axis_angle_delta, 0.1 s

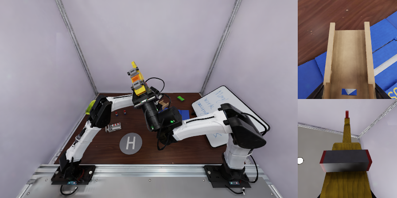R 204 42 424, 73 38 56, -11 88 -45, 44. L 424 -67 85, 45 -46 -76, -71 -71 1, 64. Camera -171 0 651, 78 1 -63, 0 -100 -1

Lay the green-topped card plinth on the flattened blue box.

right position: 0.0 0.0 -0.1; rotation: 0.99 -0.12 0.10 0.2; gripper: 0.0
left position: 0.1 -2.4 -1.9; rotation: 0.07 -0.12 -0.99 4.0; gripper: 2.3
